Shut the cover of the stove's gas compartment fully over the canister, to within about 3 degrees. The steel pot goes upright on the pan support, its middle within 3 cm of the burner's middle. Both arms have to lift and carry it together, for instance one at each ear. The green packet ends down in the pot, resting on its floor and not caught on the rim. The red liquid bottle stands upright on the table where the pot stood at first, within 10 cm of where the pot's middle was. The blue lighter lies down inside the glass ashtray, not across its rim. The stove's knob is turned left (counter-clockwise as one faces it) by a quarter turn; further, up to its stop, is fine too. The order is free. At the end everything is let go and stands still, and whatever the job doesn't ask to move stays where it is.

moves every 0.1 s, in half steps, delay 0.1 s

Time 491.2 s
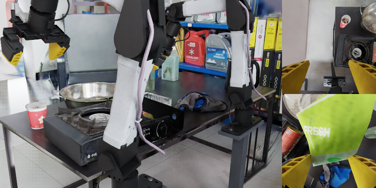C517 R515565566461592508521501598086 L433535442464588532568501573094

R425496474502514504490
R422496479502512504490
R418494486503512506490
R419494488505512507490
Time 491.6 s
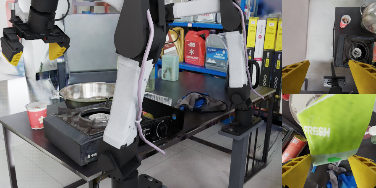C517 R502566560460591508523501597086 L433535442464588532568501573094

R417494492505512507490
R416496494505512507490
R415496500505510507490
R416498503503510506490
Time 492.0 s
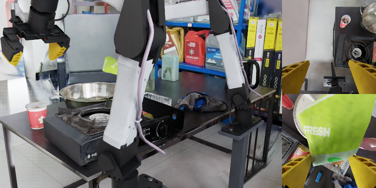C517 R488568557459591510525501597086 L433535442464588532568501573094

R415500504503510506490
R417502504503508506490
R418504502503508506490
R420504503503508506490
